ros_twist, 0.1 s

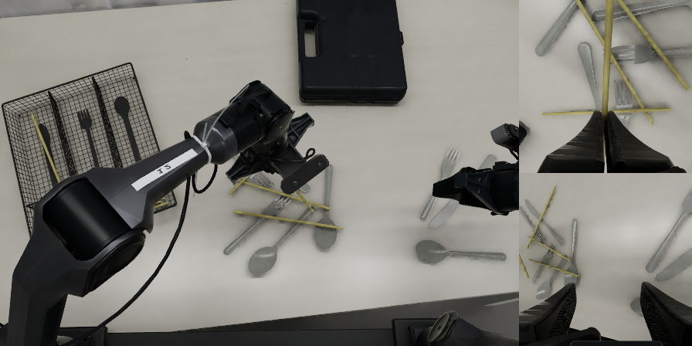R 234 -331 145, 24 49 -84, -5 -85 -52, 59. L 314 -46 97, 10 -12 -99, -56 81 -15, 4. Camera -2 0 849, 37 -3 -93, -3 -100 2

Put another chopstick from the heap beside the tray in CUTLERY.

right_twist: {linear: {x: 0.000, y: 0.000, z: 0.000}, angular: {x: 0.00, y: 0.00, z: 0.00}}
right_gripper: {position: 0.060}
left_twist: {linear: {x: -0.002, y: 0.000, z: -0.006}, angular: {x: 0.03, y: 0.03, z: 0.00}}
left_gripper: {position: 0.000}
